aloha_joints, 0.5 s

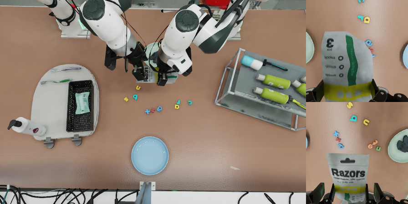R joints 28 16 16 -95 13 126 126, 488 -6 328, 1 36 -93, -100 0 -1, 89. L joints -31 18 -10 -96 -7 122 -128, 493 51 279, 0 -18 -98, 100 -1 0, 79. Camera 882 21 1035, -33 0 -95, 0 100 1
[-0.545, 0.323, -0.182, -1.672, -0.124, 2.122, -2.235, 0.89, 0.482, 0.281, 0.279, -1.664, 0.235, 2.200, 2.201, 1.00]

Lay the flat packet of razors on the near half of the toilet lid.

[-0.544, 0.308, -0.182, -1.688, -0.126, 2.121, -2.234, 0.43, 0.482, 0.277, 0.279, -1.671, 0.248, 2.205, 2.200, 1.00]
